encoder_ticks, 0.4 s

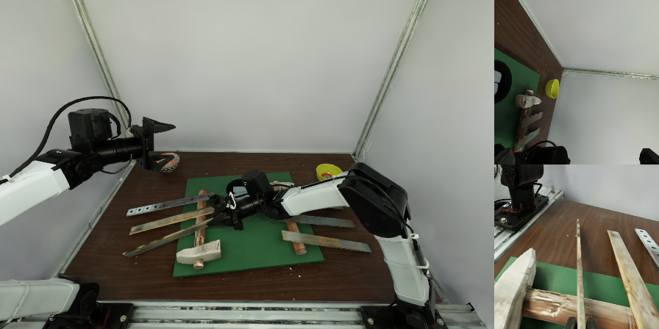R joints 54 124 77 20 -46 -29, 228 114 113, -21 92 -33, 95 27 14, 5. L joints -14 66 58 -9 30 -81, 341 226 328, 68 -69 -25, 17 -18 97, 88. Camera -167 7 665, 77 0 -63, 1 -100 1
2660,3463,2928,2272,1530,1723,5,1884,2795,2712,1942,2395,1127,88

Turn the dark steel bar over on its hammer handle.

2661,3436,2930,2300,1544,1046,0,1884,2795,2712,1942,2395,1127,88
